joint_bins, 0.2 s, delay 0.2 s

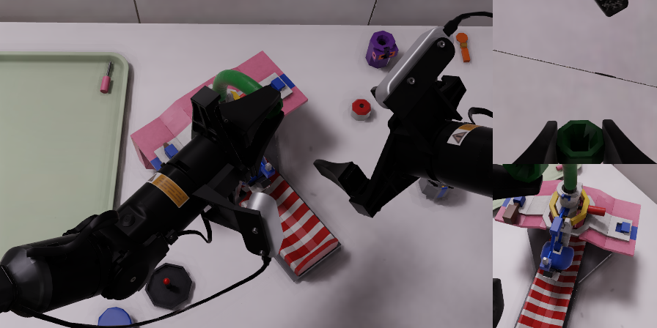R joints 23 72 -53 31 34 -52, 294 -109 269, 51 57 -65, 79 -60 9, 98. L joints -51 88 -39 -15 -43 89, 308 -16 293, 75 -65 -5, -18 -13 -98, 25. Camera -28 -8 864, 43 2 -90, 2 -100 -1

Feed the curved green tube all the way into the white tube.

128 128 128 128 128 128 252 130 128 128 130 129 123 37
